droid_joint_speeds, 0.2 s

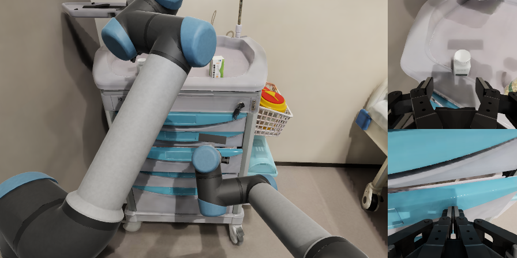R joints -169 -85 111 -163 -106 14, 607 -66 649, 75 -13 -65, -18 -98 0, 1. L joints -215 -74 30 -70 -48 -56, 635 166 1034, 63 37 -68, 50 -86 0, 58. Camera -104 -12 1270, 83 3 -56, 3 -100 0

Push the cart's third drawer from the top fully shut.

[0.00, 0.02, -0.03, 0.00, 0.00, 0.00, 1.00, 0.00, 0.00, 0.00, 0.00, 0.00, 0.00, 0.32]
